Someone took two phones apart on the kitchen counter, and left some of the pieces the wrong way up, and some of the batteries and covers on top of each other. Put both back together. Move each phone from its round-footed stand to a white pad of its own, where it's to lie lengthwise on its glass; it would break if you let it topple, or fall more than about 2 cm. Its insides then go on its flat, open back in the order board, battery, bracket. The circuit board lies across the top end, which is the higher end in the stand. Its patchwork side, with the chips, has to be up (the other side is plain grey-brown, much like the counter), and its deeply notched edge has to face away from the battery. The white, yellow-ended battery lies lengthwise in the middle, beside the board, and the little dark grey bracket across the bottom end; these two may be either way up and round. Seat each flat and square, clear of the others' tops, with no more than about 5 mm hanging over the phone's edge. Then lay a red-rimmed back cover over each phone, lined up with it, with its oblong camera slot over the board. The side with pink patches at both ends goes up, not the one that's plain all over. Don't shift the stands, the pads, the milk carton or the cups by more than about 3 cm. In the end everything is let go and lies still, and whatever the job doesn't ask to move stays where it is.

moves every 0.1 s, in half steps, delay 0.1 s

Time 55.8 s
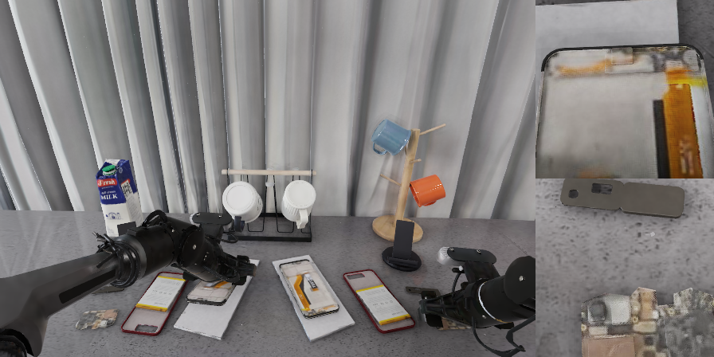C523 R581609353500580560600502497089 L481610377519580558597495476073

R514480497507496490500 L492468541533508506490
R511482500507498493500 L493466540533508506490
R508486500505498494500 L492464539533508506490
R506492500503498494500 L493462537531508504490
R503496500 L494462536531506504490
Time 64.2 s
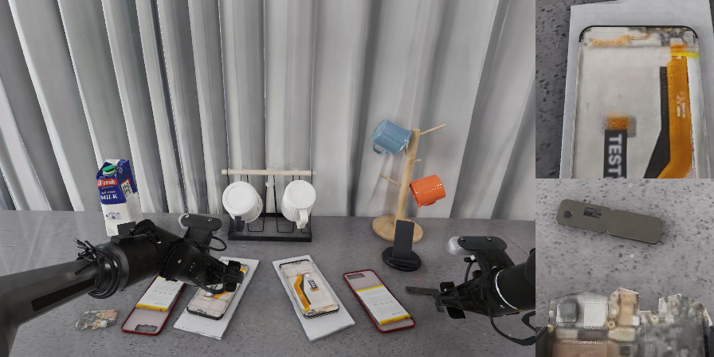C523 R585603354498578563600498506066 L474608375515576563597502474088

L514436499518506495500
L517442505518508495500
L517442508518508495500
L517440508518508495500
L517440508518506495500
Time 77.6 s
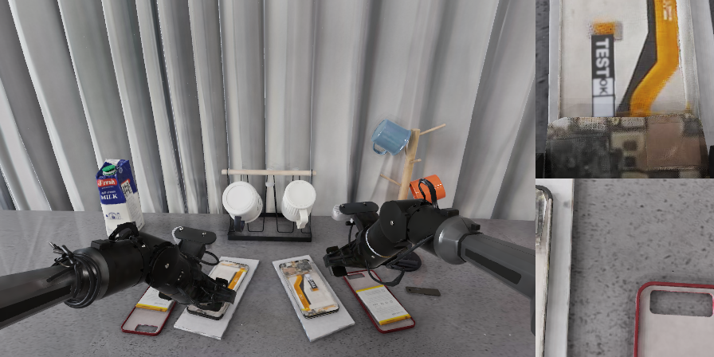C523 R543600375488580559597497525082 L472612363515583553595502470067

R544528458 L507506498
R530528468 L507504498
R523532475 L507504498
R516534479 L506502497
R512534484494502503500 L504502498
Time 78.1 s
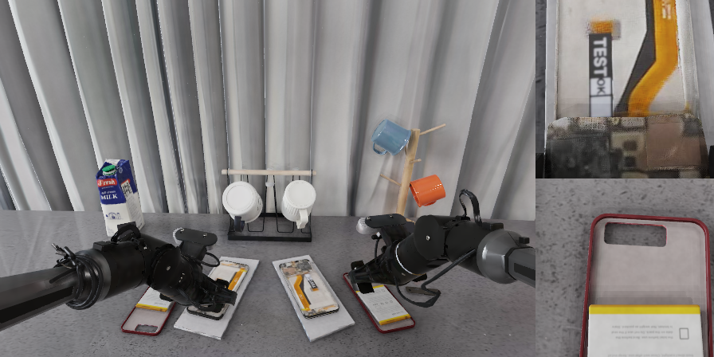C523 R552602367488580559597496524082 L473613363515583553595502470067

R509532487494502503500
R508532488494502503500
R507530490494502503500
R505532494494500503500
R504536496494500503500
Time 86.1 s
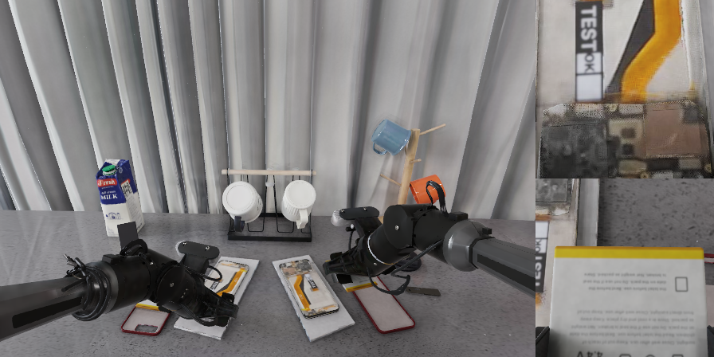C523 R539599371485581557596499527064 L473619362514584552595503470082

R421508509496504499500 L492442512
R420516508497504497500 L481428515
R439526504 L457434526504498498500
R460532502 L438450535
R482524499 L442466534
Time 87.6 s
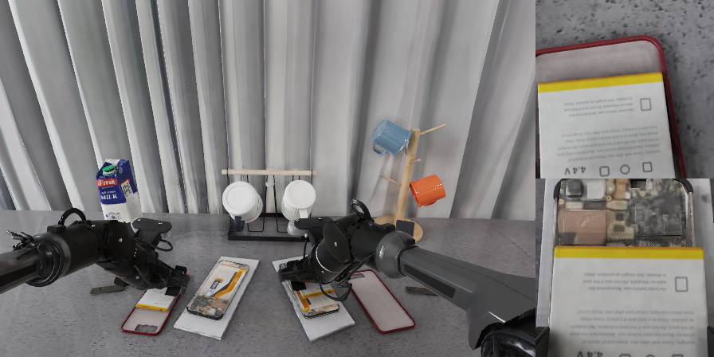C523 R521607374487582556597499525064 L449613373511585551597503474082

L491500513
L495504512
R500496500 L496504510
R500496500 L498500509
R500496500 L499496507
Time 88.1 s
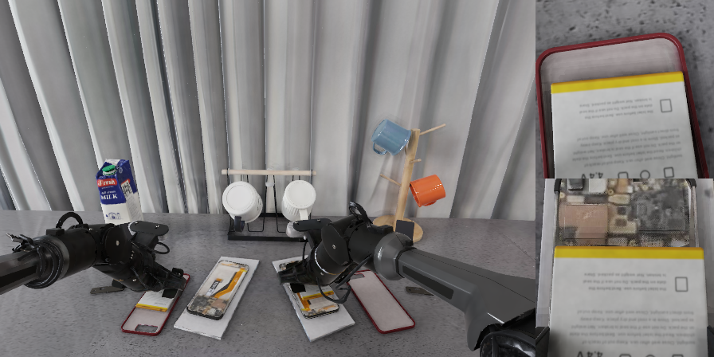C523 R521608374488582556597498525064 L448615374512585551597503474082

R500496500 L499492507
R500496500 L502492507
L502492507
L500492506
L500492506
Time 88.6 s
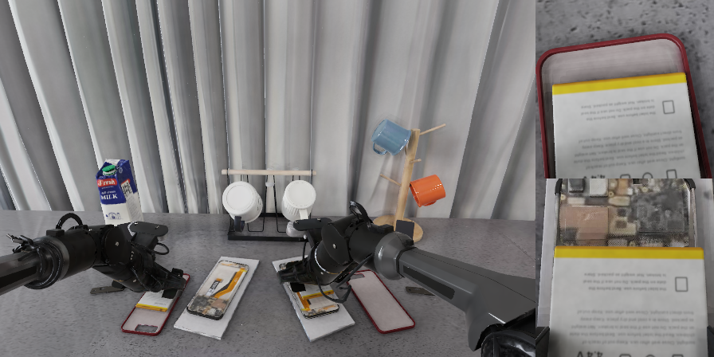C523 R521607374488582556597498525064 L447615374512585552597502474082

L500494503
L501496501
L501496501
hold
hold
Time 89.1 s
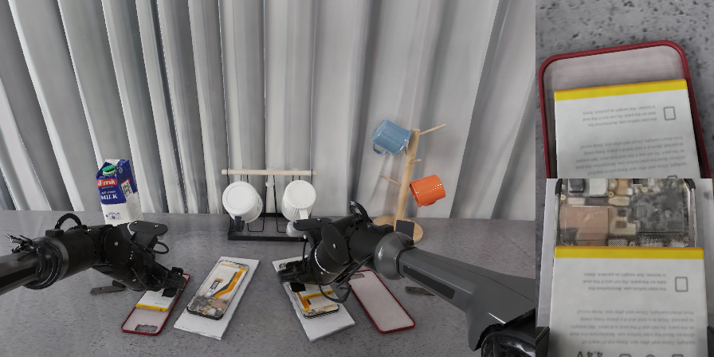C523 R521607374488582556597498525064 L447615375512584553597502474082

R500508500 L501504496500494500491
R499514501 L504512490500486500491
R497522500 L501518493500488500495
R497526500 L504516496500494500500
R500524500 L506512500
R500522500 L504514501
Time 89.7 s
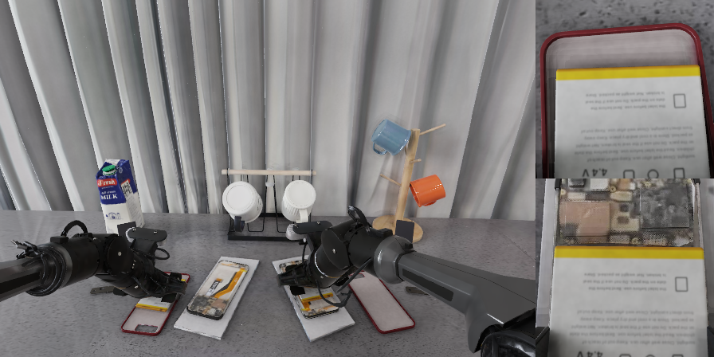C523 R521609373487582556597498525064 L447618374509584553598502480074

R500518500 L506516500
R501516501 L506516500
R500514500 L504514498
R500514500 L504512498
R500514500 L506510497
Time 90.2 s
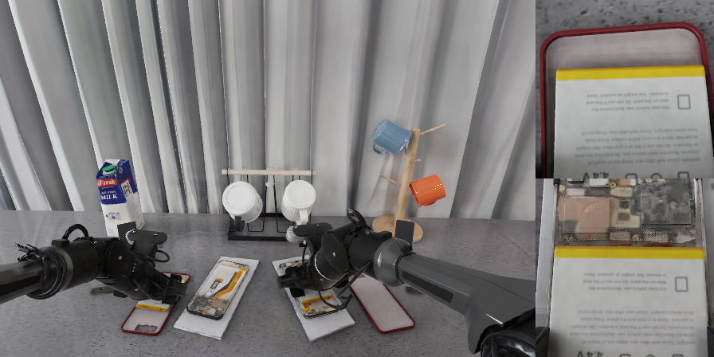C523 R521610373487581557597498525064 L447619374509584554598502480074

R500514500 L506510497
R500512500 L506510497
R500508500 L506510497
L506510497
L503508497
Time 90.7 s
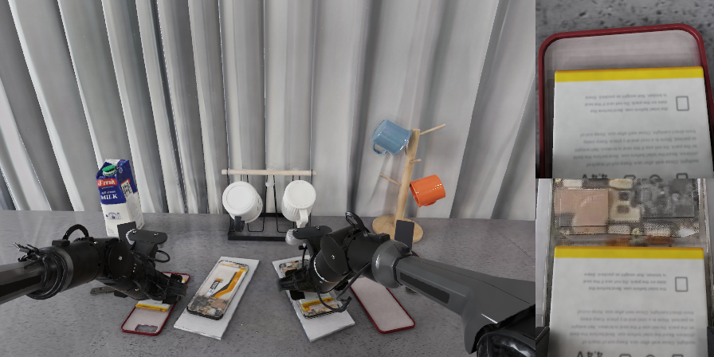C523 R521611373487582556597498525064 L447619374509583554598502480074

L503508497499500501485
L503508497499500501485
L500508497499500501493
L498508496
L498508496
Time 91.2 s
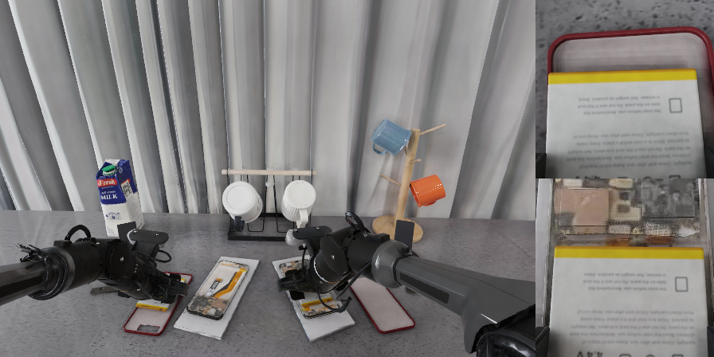C523 R521612373487582556597498525064 L447619374509583555598502480064

L498508496
L498486496497500500506
L498470496
L498468496
L500458497
L499450501
L499444504
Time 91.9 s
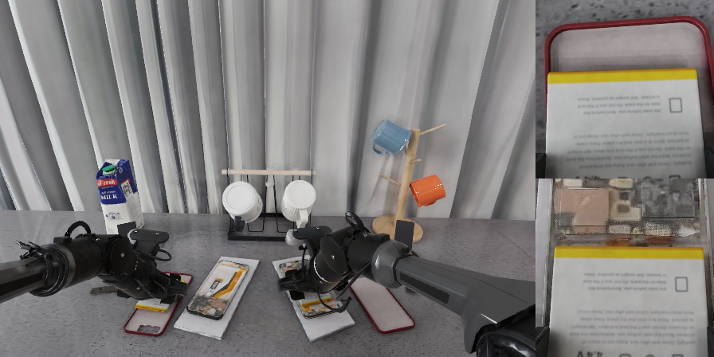C523 R521612373487582556597498525064 L448619373509585551598502480064

L497440506508500500500
L498436509510500498500
L498438511513498498500
L498438511513498498500
L498438511510498498500
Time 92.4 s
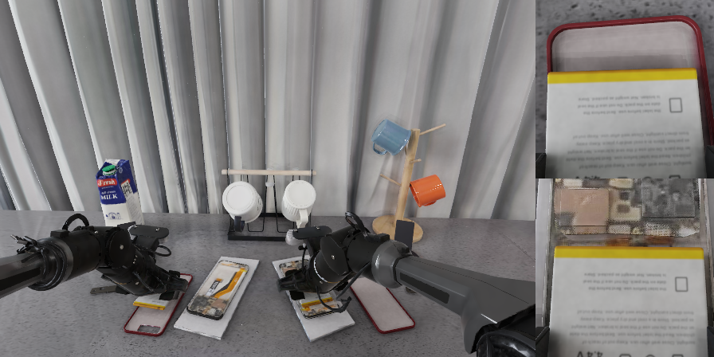C523 R521612373487582556597498525064 L448616372509586550598502480064

L499436510510500498500
L499442510510500498500
L498448509511498497500
L498452509511498497500
L498454509511498497500
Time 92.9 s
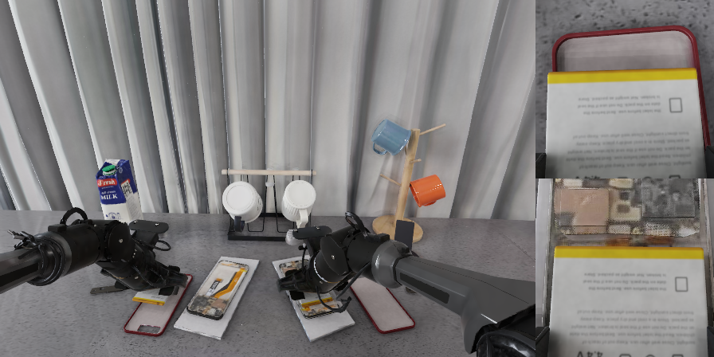C523 R521612373487582556597498525064 L448614372508587549598502479064

L498454509510498498500
L498456509510498498500
L498462509510498498500
L497476506507500498500
L497488506
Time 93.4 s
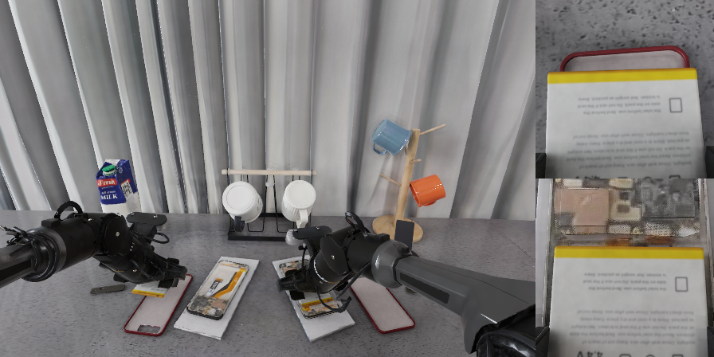C523 R521612373487582556597498525064 L448609373509585552598502480064

L497496506
hold
hold
hold
R500500500501500501517 L527498512500504500500
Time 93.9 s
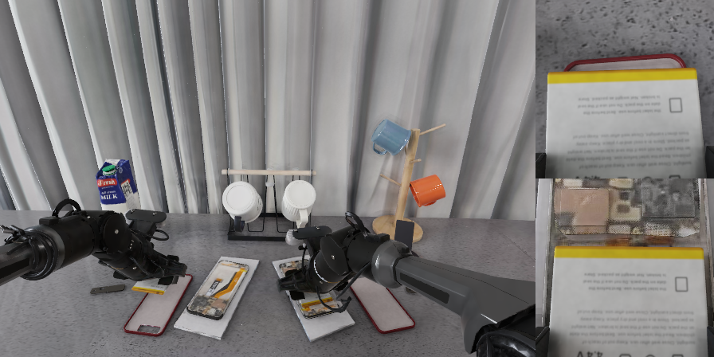C523 R521612373487582556597498525064 L448608374509584553598502480064

R500500500501500501517 L556494522500506500500
R500500500500500500509 L549498518
L563506511496506502500
L568508511496506502500
L581504515496508502500
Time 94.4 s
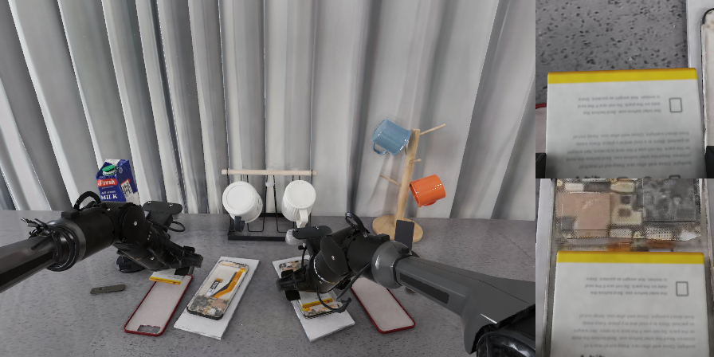C523 R520611374487581557597498525080 L457605378512583555597502477064

L561504510496506502500
R501486499 L563508506496506502500
R501470499 L568512506499504501500
R501464499 L567514504499504501500
R511450502501502501500 L558526502
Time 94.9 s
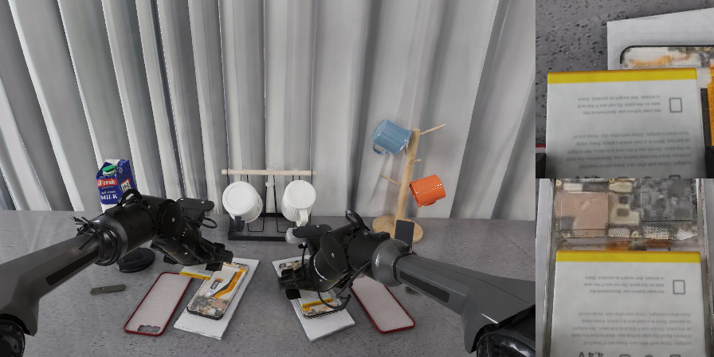C523 R521610373488582556597498525080 L471606381515583554596501472064

R521440503501504501500 L545538501497502503500
R548448506501510501509 L527536500
R574462511501514501509 L516530501
R570478510500512500500 L507514501
R574492508500514500500 L503506500
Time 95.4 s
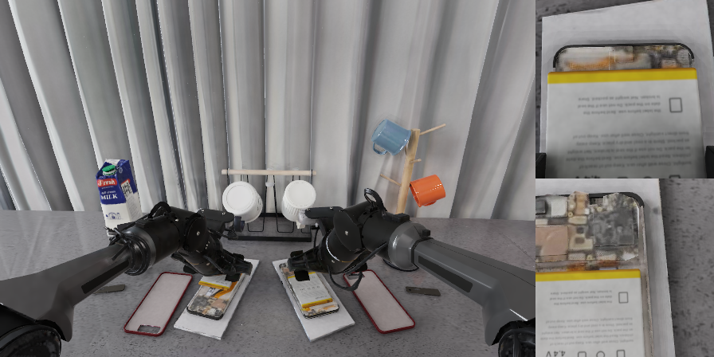C523 R528601375490581558598498519088 L478613381515584552596501470064

R578502504497514500500 L501506499
R588506502497516500500 L501506496
R565504503500512500500 L501506496
R564504501501512501500 L501506496
R569502501503514500500
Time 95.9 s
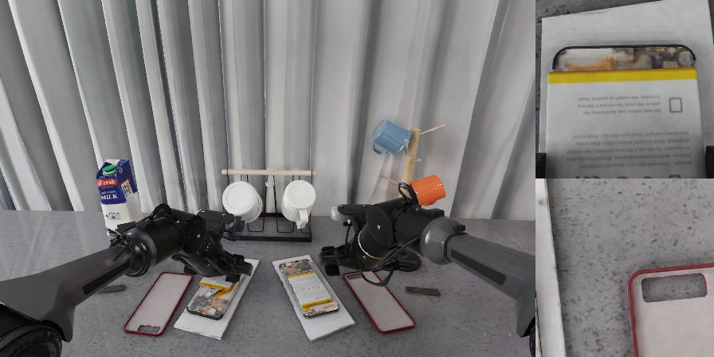C523 R543601376497582557600498509088 L478613381515584552596502471064

R585504502503518500500
R567502501503514500500
R568502500503514500500
R575504495503514500500
R589506495503518500500
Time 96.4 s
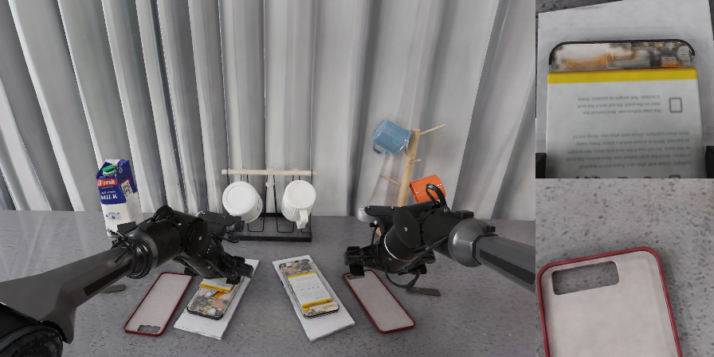C523 R556602375502582558600498499088 L479614381514584552596502471064

R568504497503514500500
R562508494501512501500
R561512493501512501500
R562514492501512501500
R552514494501510501500
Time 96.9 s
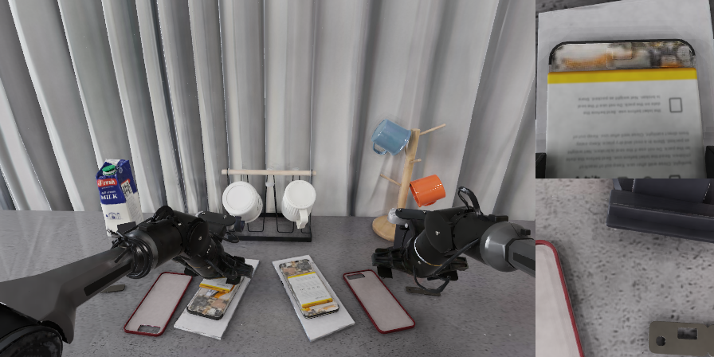C523 R570603374508582557599498489088 L479614381514584552596502471064

R539516495503508500500
R530518497
R524520498501504501500
R523518499
R520516499500504500500
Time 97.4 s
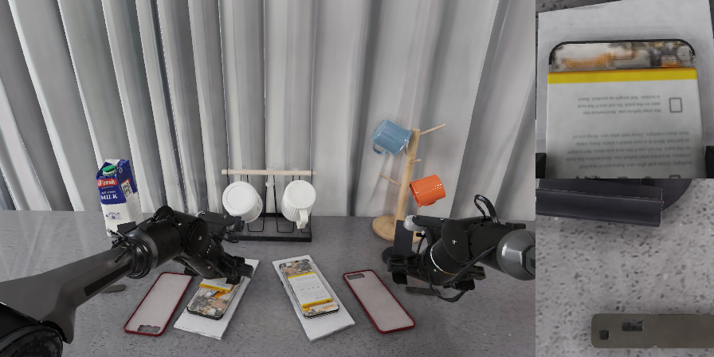C523 R577606372511581557599498484088 L479614381514584552596502471064

R514514499
R510518501
R510522501
R511522502
R510520501
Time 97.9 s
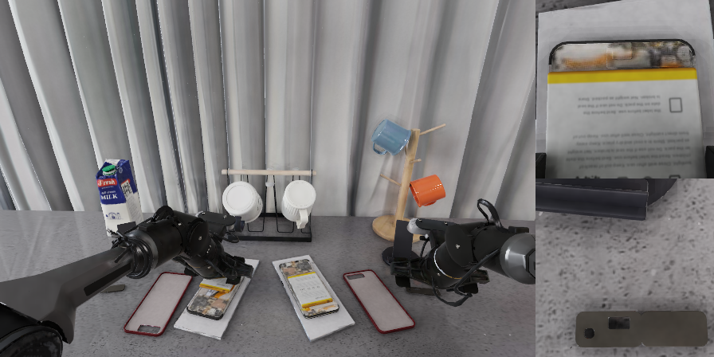C523 R578607372511581558599498483088 L479614381514584552596502471064

R509518502
R507516501
R507516501
R507516501
R507514501
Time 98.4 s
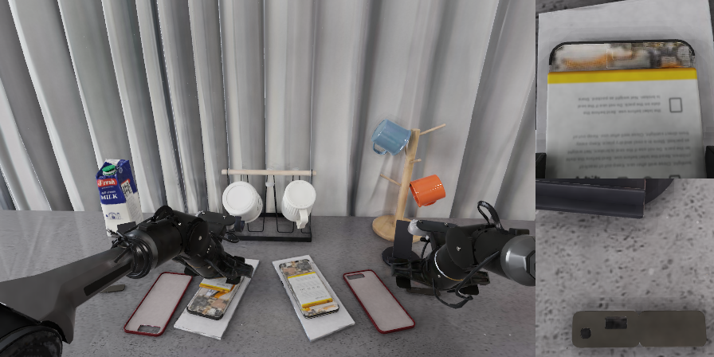C523 R579608372511581558599498483088 L479614381514584552596502471064

R506512503
R504508501
R501504501
hold
hold
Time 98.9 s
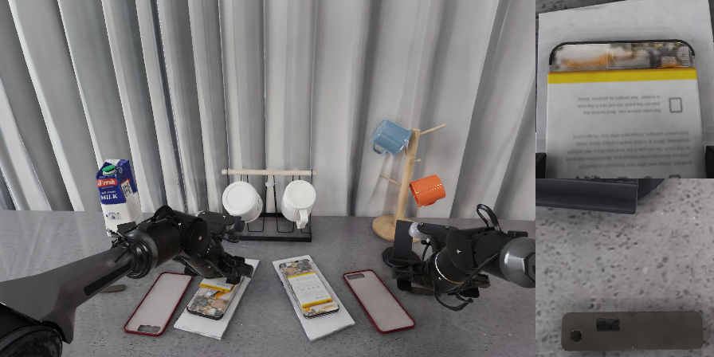C523 R580610372511581557599498483088 L479614381514584552596502471064

hold
R505508507501496499495 L500506500
R508518512501492499495 L500514500
R506526511500492500500 L501518499
R502528507 L500520497
R497526503 L501518499
R496524502 L500512500
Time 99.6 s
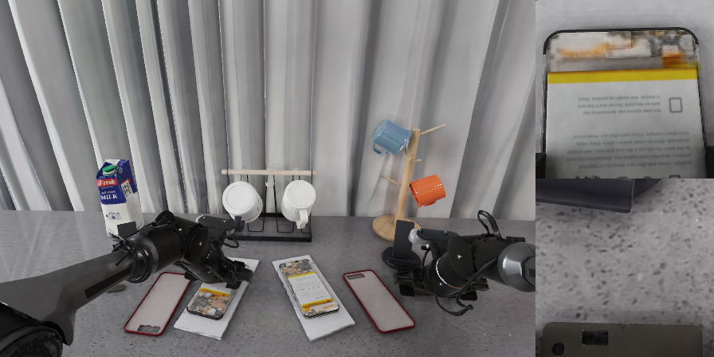C523 R581614373510581558599497486084 L478617380514584552596502471064

R496516502 L501506501
R497512497
R497512494
R497512494
R497512494
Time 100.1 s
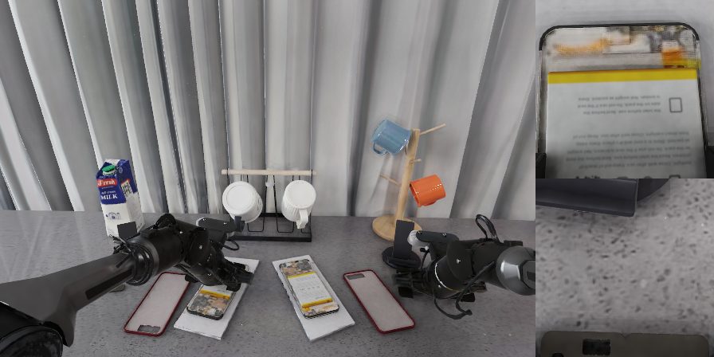C523 R581615374510580559599498487084 L479617380514584553596502471064

R497512494
R497512494496502502478
R497512494497502500478
R497510494496502502489
R497510494
R497510494
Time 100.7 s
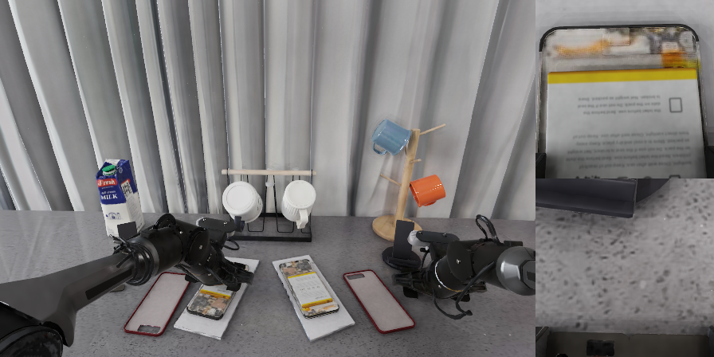C523 R581615374510580560599498487066 L479617380514584553596502471064

R497510494
R497488494497500500506
R497472494
R497470494
R497460494
R497450500
R496442504
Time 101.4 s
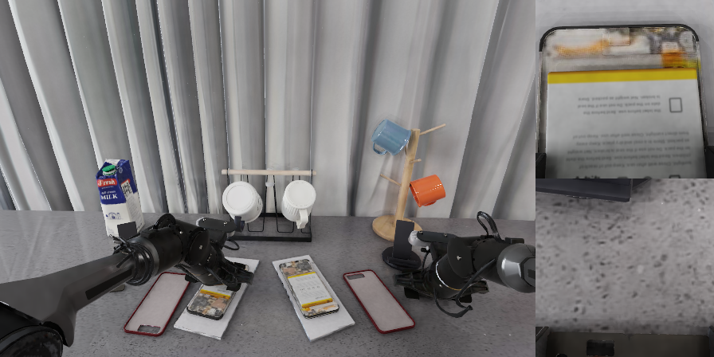C523 R581615373510582556599498486066 L479617380514584553596502471064

R498438509508498500500
R498440509508498500500
R498448509508498500500
R499450507507500498500
R499448507507500498500
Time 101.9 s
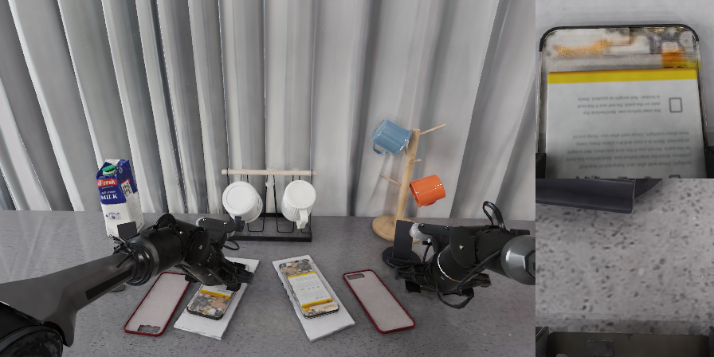C523 R581611372509583555599498486066 L479617380514584553596502471064

R499444507508500500500
R499448507510498498500
R500456508510498498500
R499460510508498500500
R500462508507500498500
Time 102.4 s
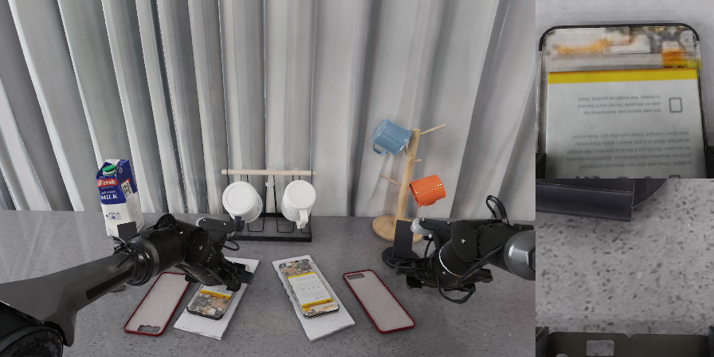C523 R581608372509583555599498486066 L479618380514584553596502471064

R500464508507500498500
R500466508507500498500
R500470506507500498500
R500480503
R500490503
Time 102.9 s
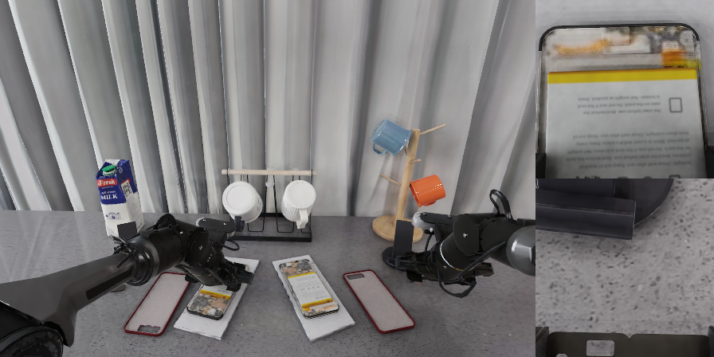C523 R581604373509581557599498486066 L479618380514584553596502471064

R500496503
hold
hold
hold
R469498499500494500500 L500500500501502499517
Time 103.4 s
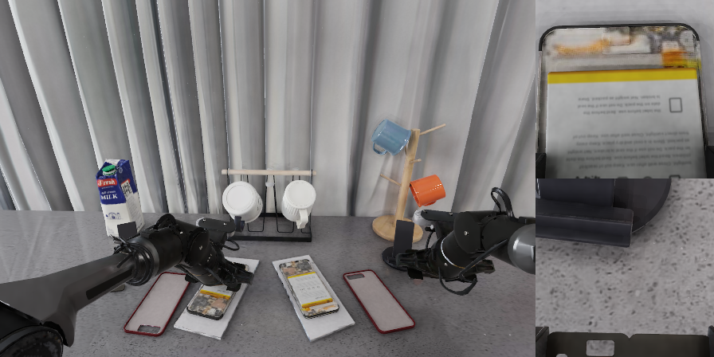C523 R581603374510581558599498486066 L479618380514584553596502471064

R438494497500488500500 L499500499501502499517
R446494497500488500500 L497498500500502500510
R439494493500488500500 L497496500
R433494490500486500500 L499496499
R420494486497484500500 L499496499
